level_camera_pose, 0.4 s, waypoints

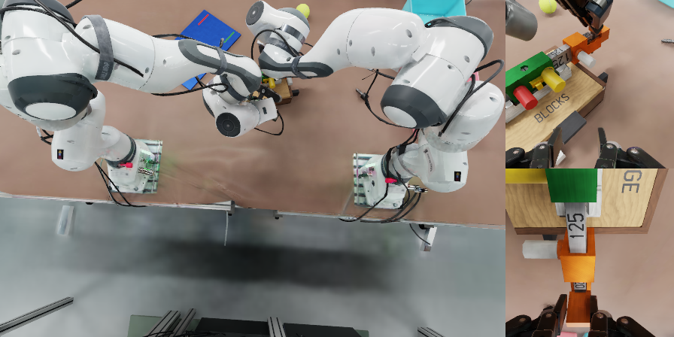R 196 884 618, 54 83 11, -18 -1 98, 26. L 66 894 449, 37 74 56, 84 0 -55, 40. Camera 1035, 0 98 22, 100 0 0
R549721405554583511482499598026 L516724362537574556584500445040

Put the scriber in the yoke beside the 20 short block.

R549723405554583512481499598000 L516723362537574556583500445040
